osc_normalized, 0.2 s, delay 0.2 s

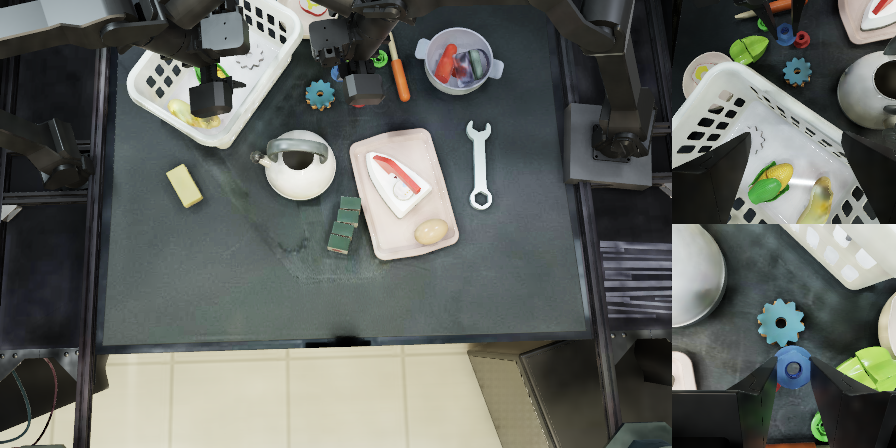R 139 -7 80, -3 34 -94, 99 13 2, 21. L 111 154 174, 17 -47 -87, -98 -3 -17, 66. Camera -314 19 961, 20 -1 -98, -5 -100 0

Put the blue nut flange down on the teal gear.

[0.010, -0.007, 0.007, 0.002, 0.004, 0.008, 1.00, 0.000, 0.000, 0.000, 0.000, 0.000, 0.000, -0.56]
